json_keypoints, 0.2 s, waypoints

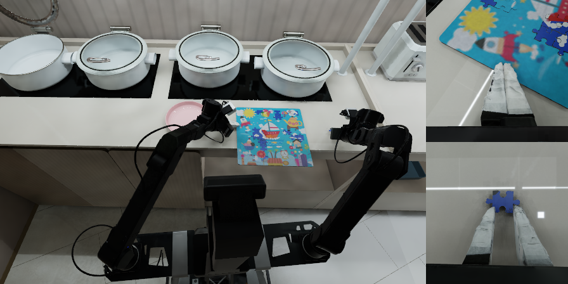R 415 -514 26, 66 -6 -75, -11 -99 -1, 24. L 489 -102 14, 36 -79 -50, -91 -41 -1, 0. Camera -113 44 809, 54 -4 -84, -6 -100 0
{"right": {"points": [335.5, -506.4, 115.7, 417.0, -492.2, 26.0, 412.2, -536.0, 25.5]}, "left": {"points": [446.0, -7.5, 74.7, 479.5, -106.1, 14.4, 497.8, -98.0, 14.6]}}

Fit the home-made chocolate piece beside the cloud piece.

{"right": {"points": [335.6, -505.0, 118.8, 418.0, -494.3, 30.0, 413.7, -533.3, 30.0]}, "left": {"points": [446.1, -7.5, 74.5, 479.7, -106.3, 14.4, 497.9, -98.1, 14.6]}}
